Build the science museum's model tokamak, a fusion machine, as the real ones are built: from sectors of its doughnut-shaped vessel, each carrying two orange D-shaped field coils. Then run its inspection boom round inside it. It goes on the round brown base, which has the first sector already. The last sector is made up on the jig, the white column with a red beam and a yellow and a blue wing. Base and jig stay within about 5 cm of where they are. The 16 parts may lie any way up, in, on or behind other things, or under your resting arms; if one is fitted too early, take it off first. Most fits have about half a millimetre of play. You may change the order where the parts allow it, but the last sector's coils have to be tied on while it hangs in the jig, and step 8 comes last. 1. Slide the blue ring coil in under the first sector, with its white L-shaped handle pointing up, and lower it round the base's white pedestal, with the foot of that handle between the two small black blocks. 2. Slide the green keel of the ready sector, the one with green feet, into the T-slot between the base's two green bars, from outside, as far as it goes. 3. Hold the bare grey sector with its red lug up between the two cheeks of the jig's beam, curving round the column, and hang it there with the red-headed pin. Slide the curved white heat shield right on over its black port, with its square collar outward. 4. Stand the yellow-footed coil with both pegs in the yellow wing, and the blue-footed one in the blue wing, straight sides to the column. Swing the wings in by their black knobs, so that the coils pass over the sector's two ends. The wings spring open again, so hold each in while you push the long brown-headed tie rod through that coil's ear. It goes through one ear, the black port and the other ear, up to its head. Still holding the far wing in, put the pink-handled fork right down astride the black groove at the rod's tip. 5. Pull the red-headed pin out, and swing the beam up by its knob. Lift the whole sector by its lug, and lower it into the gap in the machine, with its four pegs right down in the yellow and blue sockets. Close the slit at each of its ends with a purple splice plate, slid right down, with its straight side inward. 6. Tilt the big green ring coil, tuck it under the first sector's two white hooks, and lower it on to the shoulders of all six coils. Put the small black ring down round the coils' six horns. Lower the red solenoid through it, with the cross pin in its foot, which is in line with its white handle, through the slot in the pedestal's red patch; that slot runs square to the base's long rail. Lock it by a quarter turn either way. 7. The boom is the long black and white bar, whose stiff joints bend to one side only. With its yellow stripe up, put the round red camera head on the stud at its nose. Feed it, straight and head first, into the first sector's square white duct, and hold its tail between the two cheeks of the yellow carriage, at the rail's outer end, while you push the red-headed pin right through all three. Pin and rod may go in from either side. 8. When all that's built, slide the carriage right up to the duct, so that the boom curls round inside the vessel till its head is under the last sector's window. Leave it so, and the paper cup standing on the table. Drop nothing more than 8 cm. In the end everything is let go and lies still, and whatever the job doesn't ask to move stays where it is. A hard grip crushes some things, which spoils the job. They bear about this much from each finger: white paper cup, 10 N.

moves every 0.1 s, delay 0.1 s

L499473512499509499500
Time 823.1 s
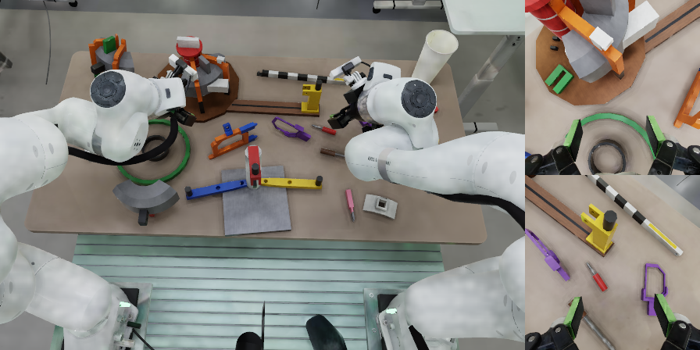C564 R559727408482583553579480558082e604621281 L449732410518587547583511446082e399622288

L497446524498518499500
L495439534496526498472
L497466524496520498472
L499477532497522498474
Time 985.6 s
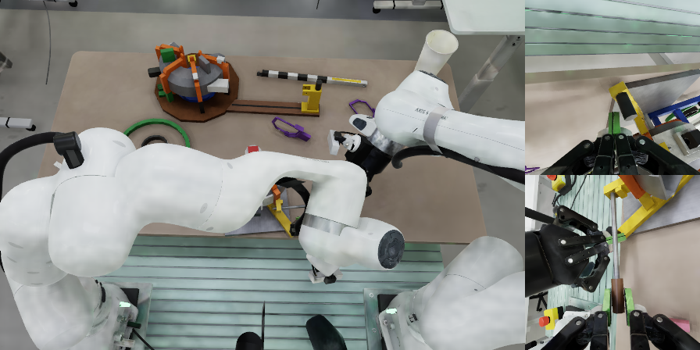C564 R549733343454575452492550586015e625624281 L528746337463582544407472475000e445638307

R494500500 L497500497
R494500500 L497500497
R493501500 L497500497
R494501500 L497500497
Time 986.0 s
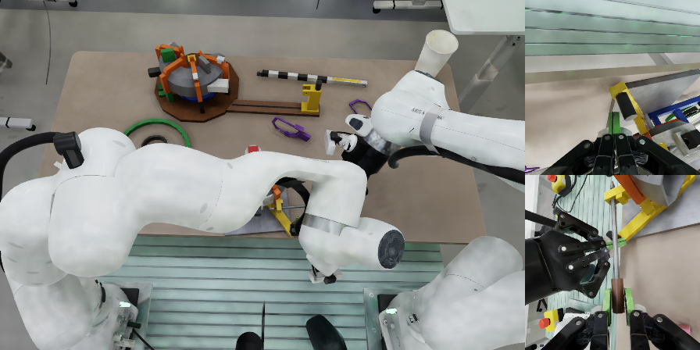C564 R547733343454575452492550586015e625624282 L528746337463582544407472475000e445638307

R493501500 L497500497
R494500501 L497500497
R494500501 L497500497
R497501501 L497500497
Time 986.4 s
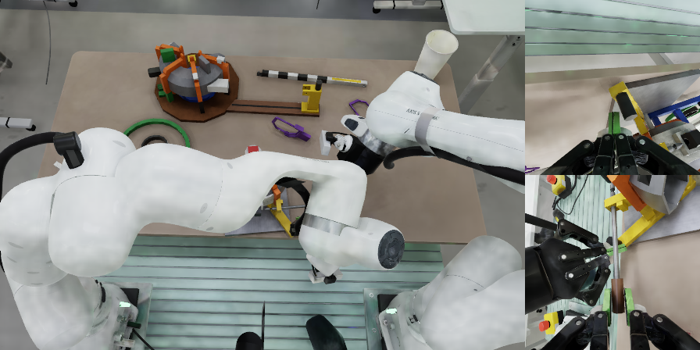C564 R545733343454575452492550586015e624623282 L528746337463582544407472475000e445638307

L497500497
L497500497
L497500497
L497500497
L497500497
L497500497
L497500497
L497500497
L497500497
R499501500500500501490 L497500497
R497501499 L497500497
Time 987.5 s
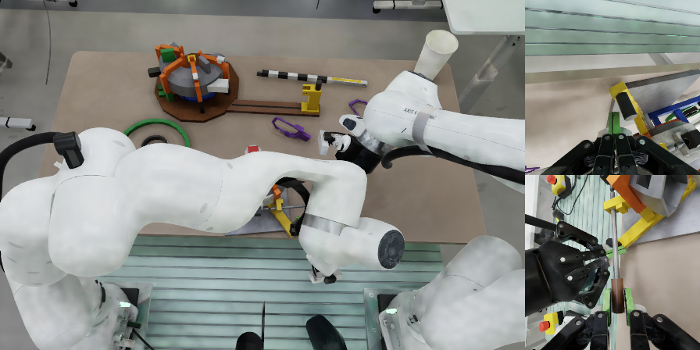C564 R544733343454575452492550586015e623623283 L528746337463582544407472475000e445638307

R496501499 L497500497
R495500499 L497500497
R494500499 L497500497
R494500499 L497500497
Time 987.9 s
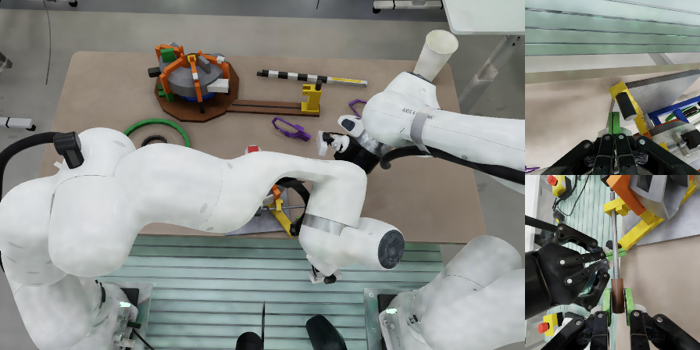C564 R543733343454575452491550586015e623623283 L528746337463582544407472475000e445638307

R494500499 L497500497
R494499499 L497500497
R492499499 L497500497
R491499499 L497500497
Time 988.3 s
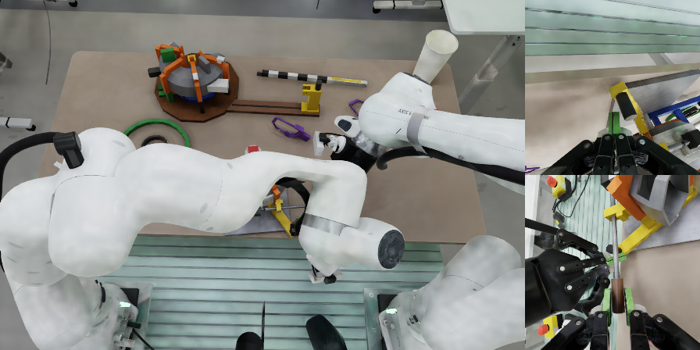C564 R541733342454575452492550586015e622623284 L528746337463582544407472475000e445638307

R493500499 L497500497
R493500499 L497500497
R493499499 L497500497
R492499499 L497500497
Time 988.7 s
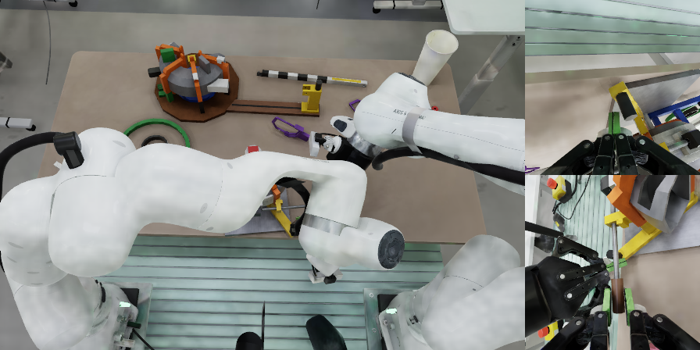C564 R538733342454575452492550586015e621623285 L528746337463582544407472475000e445638307

R496499500 L497500497
L497500497
L497500497
L497500497
L497500497
L497500497
L497500497
L497500497
L497500497
L497500497
L497500497
L500493499
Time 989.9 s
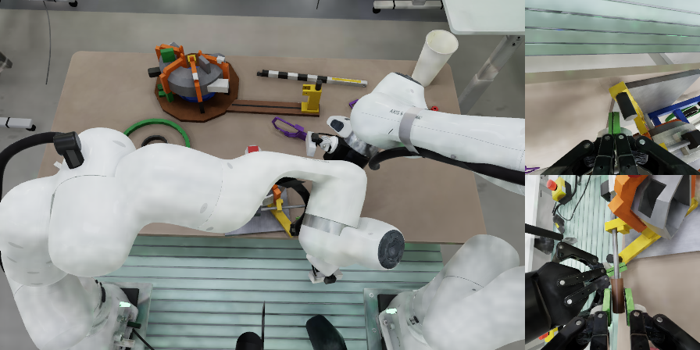C564 R537733342454575452492550586015e621623285 L528746337463582544407472475000e445638307

L503486501
L498469498501496500500
L491459493501492498500
L480446488502485496500
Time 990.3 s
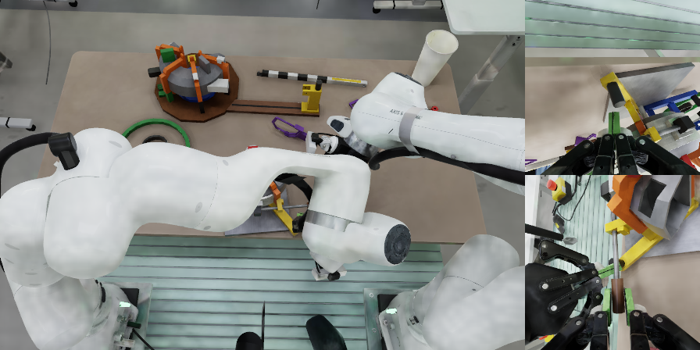C564 R537733342453575452492550586015e621623285 L527738337462582543408473471000e443636305

L476439487502481495500
L471438489503475495500
L470440491504470493500
L467447495506465493500
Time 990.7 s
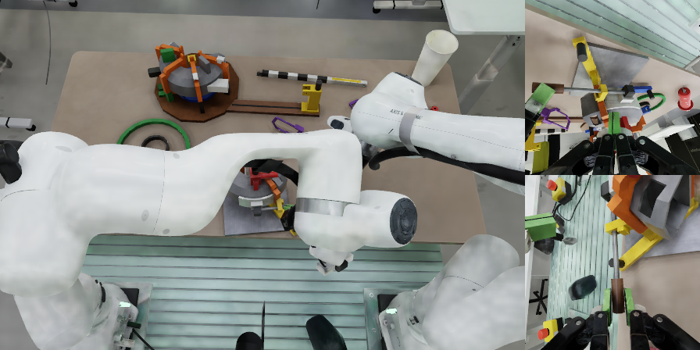C564 R537733342453575452492550586015e621623285 L517713333456583535420483442000e431629298

L466452498507463492500
L468462500507462493500
L470469502507461494500
L471478505507461495500
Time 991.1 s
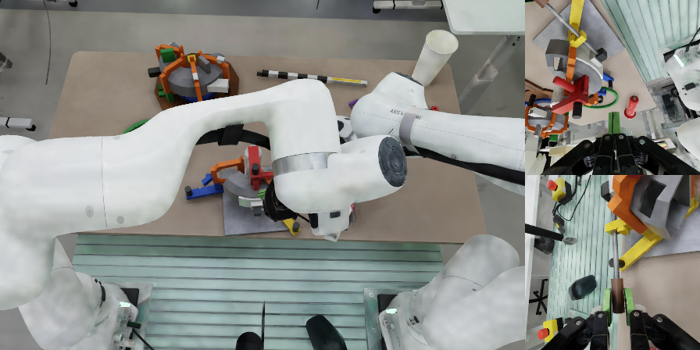C564 R537733342453575452492550586015e621623285 L503695333451585519462499407000e422626295

L473482506507461496500
L474487507508461496500
L474490508508461497500
L476496509508461498500
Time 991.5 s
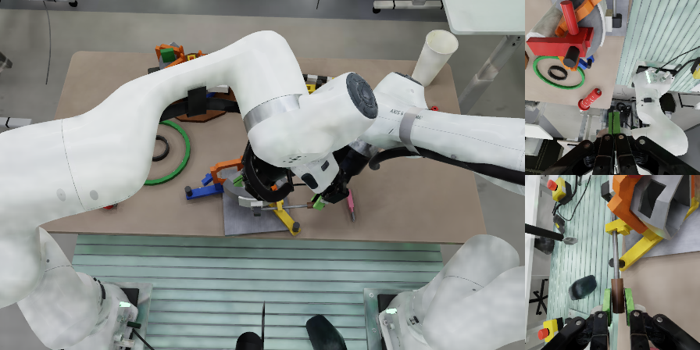C564 R537733342453575452492550586015e621623285 L491687337450586501520513403000e417624294

L476498509507461499500
L478502510507461500500
L478503511507461500500
L479507511506461501500
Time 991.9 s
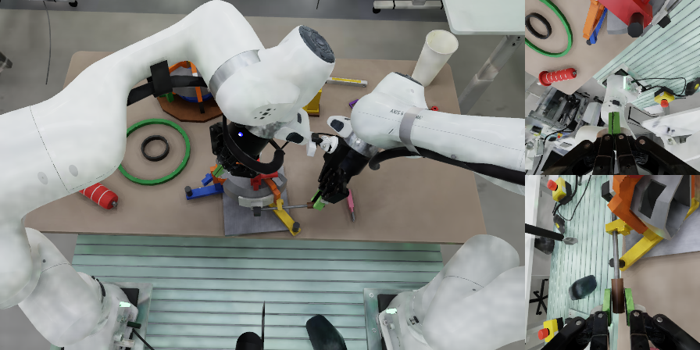C564 R537733342453575452491550586015e621623285 L481687342454587483570524433000e412623293

L480509512506461502500
L481512512505461503500
L483513513505461503500
L483515513505461504500
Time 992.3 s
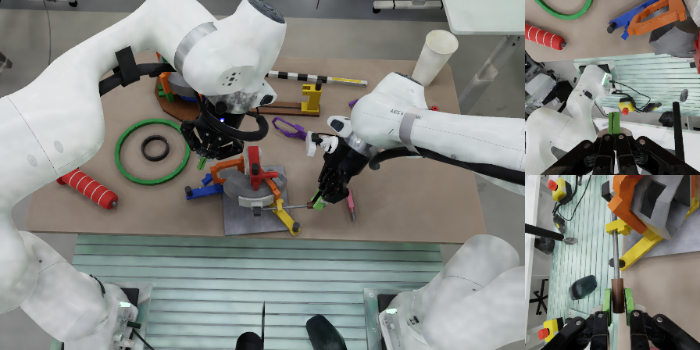C564 R537733342453575452491550586015e621623285 L471691347465588468593532485000e408623292

L484517513504461504500
L485520512503461505500
L486521513502461505500
L487523513501461506500
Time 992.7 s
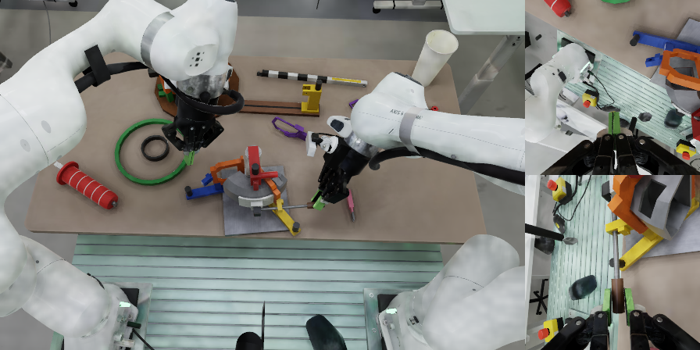C564 R537733342453575452491550586015e621623285 L464699353479588457582539541000e405623291

L488525513500460506500
L489528512499461507500
L491529512498461507500
L494531511497461507500
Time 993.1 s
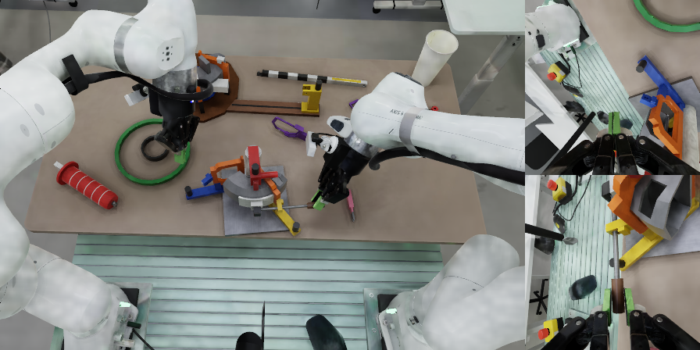C564 R537733342453575452491550586015e621623285 L458710359497586450541547578000e404623292

L495533511496461507500
L498533508495462507500
L501530506494462507500
L504530504494469505500
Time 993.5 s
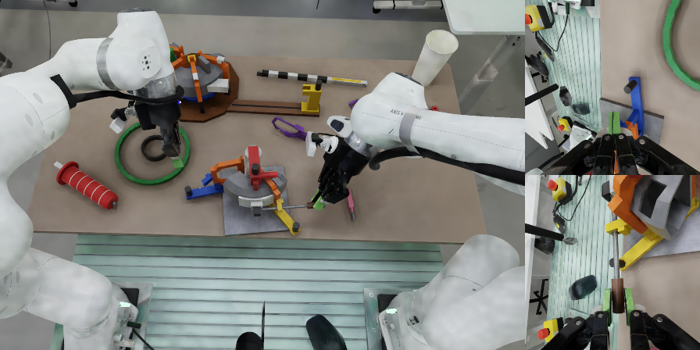C564 R537733342453575452491550586015e621623285 L455723362516584448486554583000e404623294

L504532503495476503500
L506526501497487502500
L506518500500496500500
L505506501
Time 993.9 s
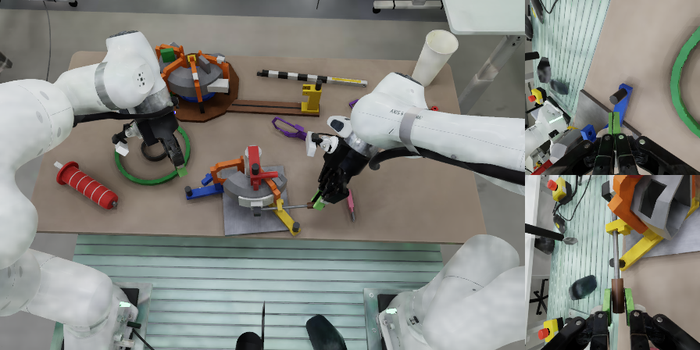C564 R537733342453575452491550586015e621623285 L456735363527582449461557572000e404623296

L503502501
L501499502
L501498502
L502498502
L502499501
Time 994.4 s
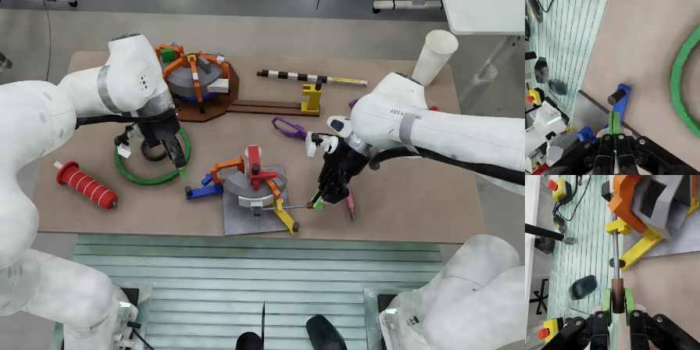C564 R537733342453575452491550586015e621623285 L456736363527582450461557572000e404623297

hold
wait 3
L501512501
L501524502
L501530501
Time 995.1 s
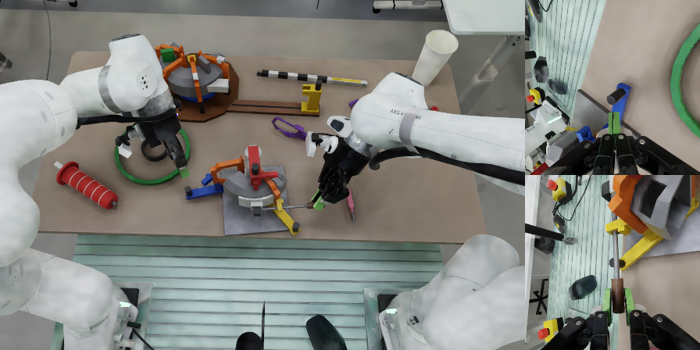C564 R537733342453575452491550586015e621623285 L457739363527582450461557572000e405623298

L501525500
L501512494500499500500
L502506488499499499500
L504501477497500498500
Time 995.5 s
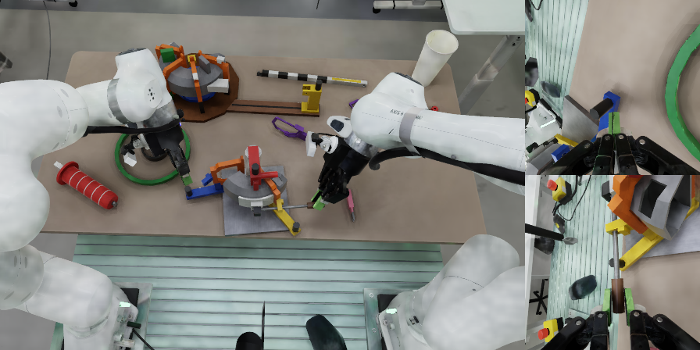C564 R537733342453575452491550586015e621623285 L457747362528581449461558571000e406624302

L505500471496500498500
L507499467495500498500
L509500469496500497500
L512499470496500497500
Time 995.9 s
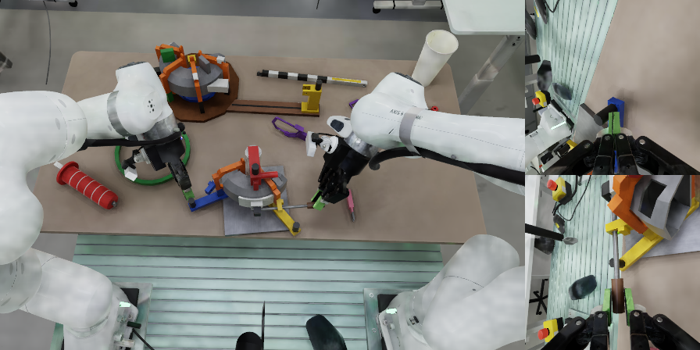C564 R537733342453575452491550586015e621623285 L460747351530577444463564568000e406623298

L513500470495500497500
L516500471495500497500
L517500473495500497500
L511500484497500498500
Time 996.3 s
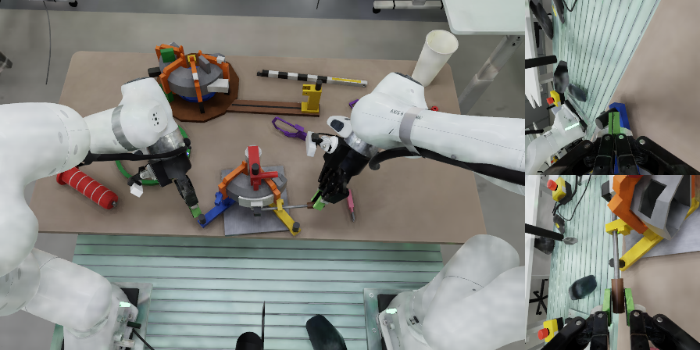C564 R537733342453575452491550586015e621623285 L466747339534571439466570563000e405623296

L509500487497500499500
L511499489497500499500
L514500486497500499500
L510501491
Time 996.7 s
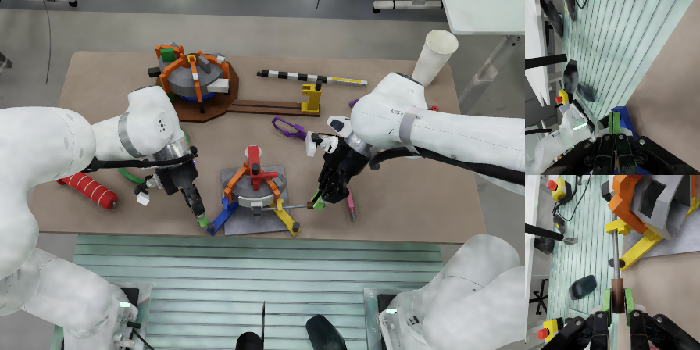C564 R537733342453575452492550586015e621623285 L470747334535568435468574559000e406623295

L507501494499499499500
L506501494
L507501494499500499500
L507501495
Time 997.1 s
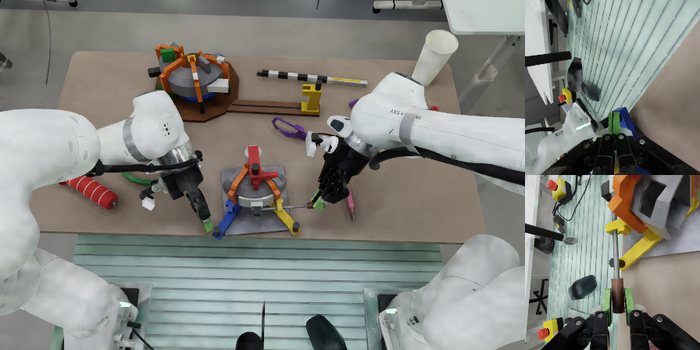C564 R537733342453575452492550586015e621623285 L473747331536566434468575558000e407623296

L504501497
L505501497499500500500
L505501497
L506500497499500499500
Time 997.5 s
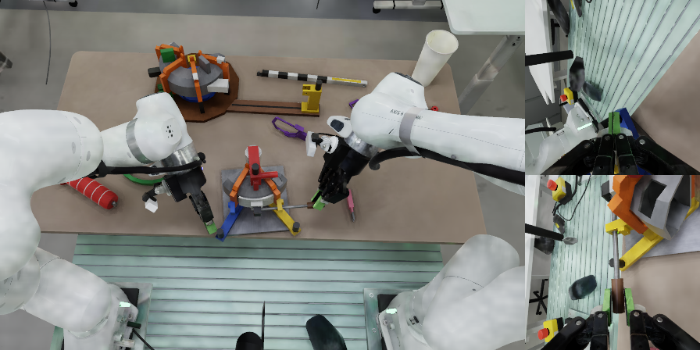C564 R537733342453575452492550586015e621623285 L475747330536565433469576557000e407623296

L503500499
hold
hold
hold
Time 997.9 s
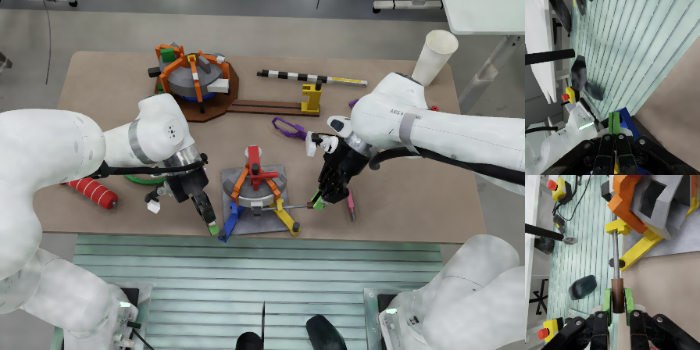C564 R537733342453575452492550586015e621623285 L476747329537564433469577557000e407623296

hold
hold
L501501499
L503500498
L503500498
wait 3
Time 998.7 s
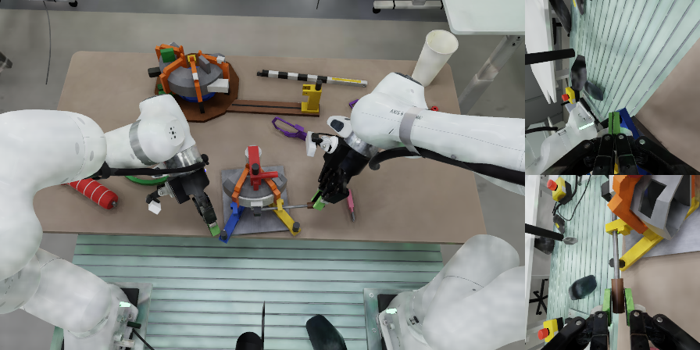C564 R537733342453575452492550586015e621623285 L477747329537564433469577557000e408623296

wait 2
R497500499
R494500499
R492500499
R492500499
R492500499
R493500499
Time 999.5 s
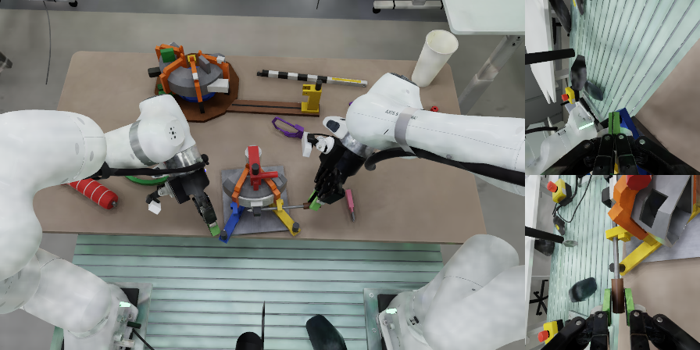C564 R534733342453575452491550586015e620622286 L477747329537564433469576557000e408623296

R493500499
R492500499
R493500499
R493500499
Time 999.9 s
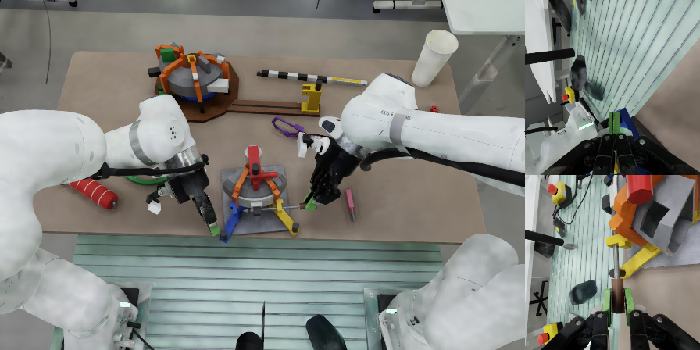C564 R532733341453575452491550586015e619622287 L477747329537564433469576557000e408623296

R494500499
R493500499
R492500499
R492500499
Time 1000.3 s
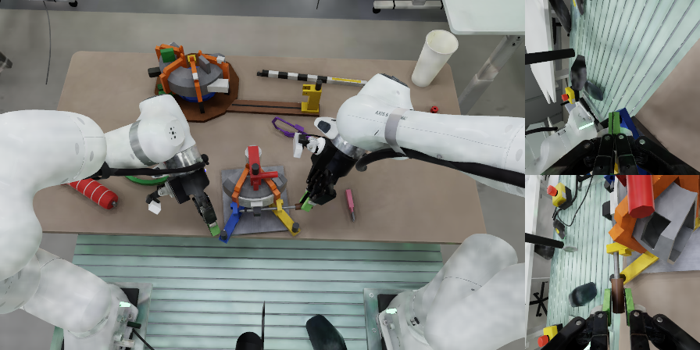C564 R529733341453575452491550586015e617622288 L477747329537564433469576557000e408623296

R493500499
R493500499
R493500499
R492500499
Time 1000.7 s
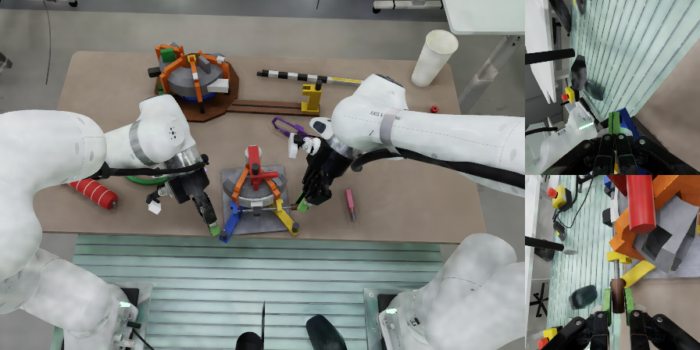C564 R527733341453575452491550586015e616622288 L477747329537564433469576557000e408623296

R492500499
R493500499
R493500499
R492500499
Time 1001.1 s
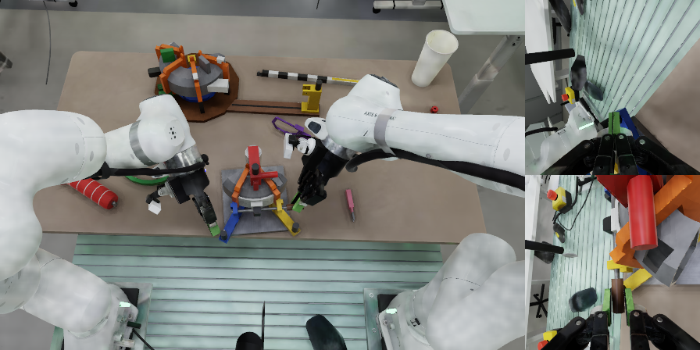C564 R524733341454575452491550586015e615622289 L477747329537564433469576557000e408623296

R492500499
R493500499
R493500499
R493500499
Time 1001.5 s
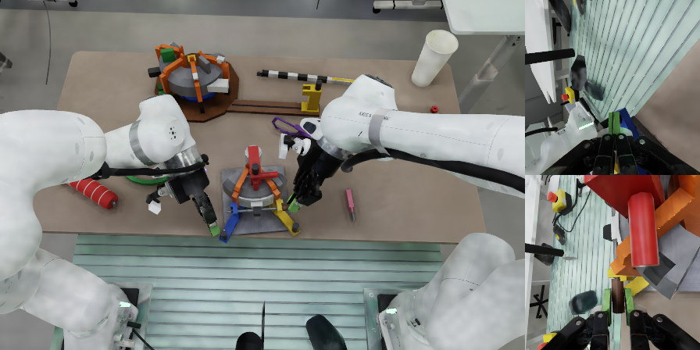C564 R522733340454575452491550586015e613622290 L477747329537564433469576557000e408623296

R493500499
R495500500
R500500500
hold
